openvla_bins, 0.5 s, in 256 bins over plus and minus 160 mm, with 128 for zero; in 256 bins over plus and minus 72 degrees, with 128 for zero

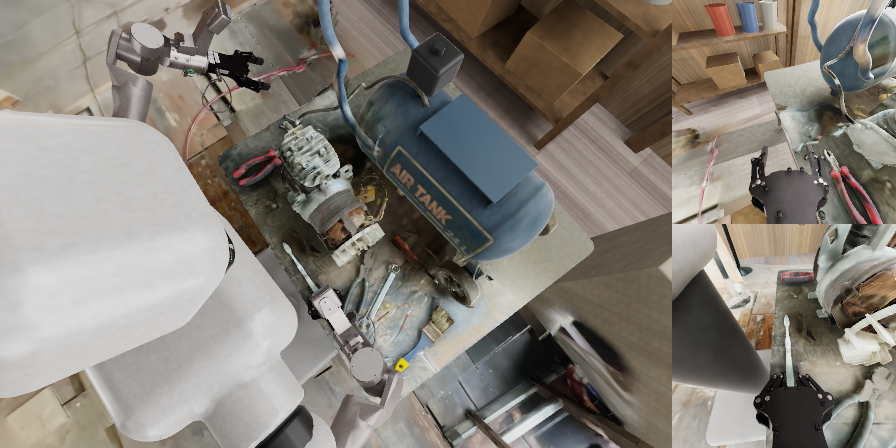R -51 163 867, -48 -47 74, 82 -53 20, 13. L -185 -375 871, 80 -5 60, 27 92 -28, 70. Camera 896, 0 -27 -96

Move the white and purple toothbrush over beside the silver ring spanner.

150 150 98 128 128 128 0 128 128 128 128 128 128 255
